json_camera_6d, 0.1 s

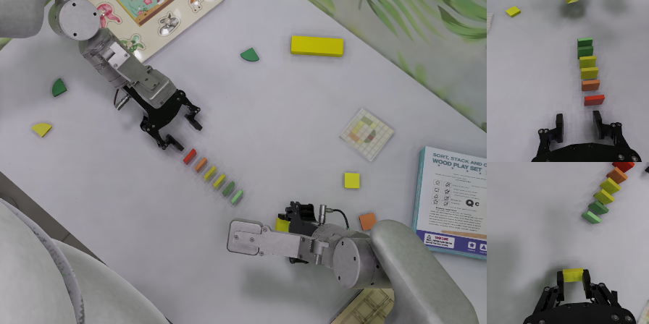R 67 103 949, -35 -6 93, 9 -100 -3, 24. L -99 -49 1018, 60 63 50, -65 75 -17, 40. Camera 1004, 0 -22 -98
{"right": {"position": [0.067, 0.103, 0.949], "rotation": [-0.932, -0.068, -0.357, 0.086, -0.996, -0.034], "gripper": 0.024}, "left": {"position": [-0.099, -0.049, 1.018], "rotation": [0.479, 0.223, -0.849, -0.645, 0.745, -0.168], "gripper": 0.040}}

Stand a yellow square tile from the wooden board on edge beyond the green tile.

{"right": {"position": [0.060, 0.099, 0.954], "rotation": [-0.868, -0.168, -0.468, 0.204, -0.978, -0.028], "gripper": 0.017}, "left": {"position": [-0.100, -0.049, 1.018], "rotation": [0.479, 0.224, -0.849, -0.645, 0.746, -0.167], "gripper": 0.040}}
